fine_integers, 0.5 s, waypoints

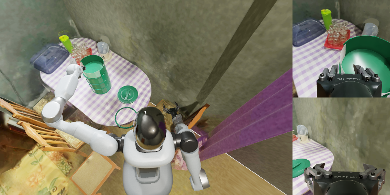R 415 -216 226, 95 16 -27, 16 -99 -3, 102. L 701 538 395, 68 18 -71, 27 -96 1, 43. Camera -190 29 1470, 47 -3 -88, -5 -100 1
41535,-21558,22594,-24104,-1670,-18181,10180,70123,53840,39518,-27932,-3889,-11481,4321

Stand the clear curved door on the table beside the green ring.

41535,-21558,22594,-24104,-1670,-18181,10180,74420,56488,36036,-27668,-4501,-11356,4384
